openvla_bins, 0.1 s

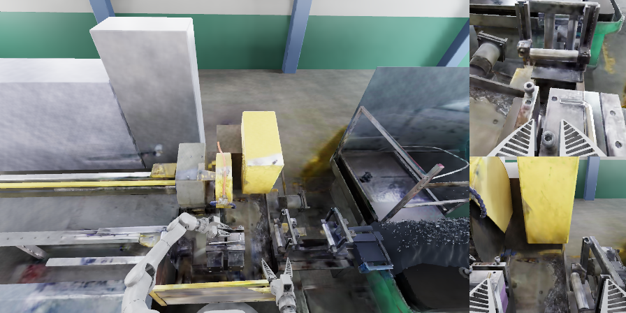R 207 534 1087, -5 -39 92, 100 -1 5, 119. L -33 475 1338, 74 37 55, 17 70 -69, 25. Camera 1678, 2 -70 -71

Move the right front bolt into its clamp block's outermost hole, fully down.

128 128 128 128 128 128 253 128 129 129 127 130 129 55
